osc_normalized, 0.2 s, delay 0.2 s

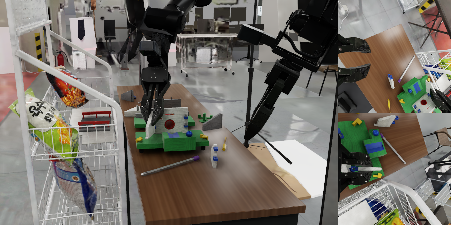R 536 27 102, 22 50 -83, 90 -44 -2, 9. L 360 332 163, 37 -21 -91, -51 -86 -1, 29. Camera 698 1046 438, -20 -94 -29, -98 21 0

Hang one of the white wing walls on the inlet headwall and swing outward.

[-0.002, -0.001, 0.003, 0.000, 0.000, 0.000, 1.00, 0.000, 0.000, 0.000, 0.000, 0.000, 0.000, 0.37]
